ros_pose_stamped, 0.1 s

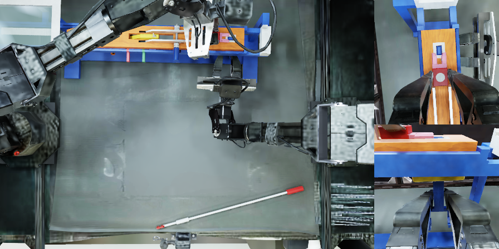R 221 -119 120, 100 -6 -1, -6 -100 2, 13. L 228 -79 208, -3 -49 -87, -100 4 1, 20. Camera 10 -13 839, 2 0 -100, 0 -100 0
right_pose: {position: {x: 0.2210, y: -0.1192, z: 0.1197}, orientation: {x: 0.709, y: -0.013, z: 0.705, w: 0.027}}
right_gripper: {position: 0.0126}
left_pose: {position: {x: 0.2276, y: -0.0790, z: 0.2077}, orientation: {x: 0.672, y: -0.696, z: 0.169, w: 0.187}}
left_gripper: {position: 0.0199}

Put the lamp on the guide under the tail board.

right_pose: {position: {x: 0.2210, y: -0.1184, z: 0.1257}, orientation: {x: 0.708, y: -0.015, z: 0.706, w: 0.024}}
right_gripper: {position: 0.0000}
left_pose: {position: {x: 0.2268, y: -0.0790, z: 0.2046}, orientation: {x: 0.674, y: -0.695, z: 0.167, w: 0.186}}
left_gripper: {position: 0.0000}
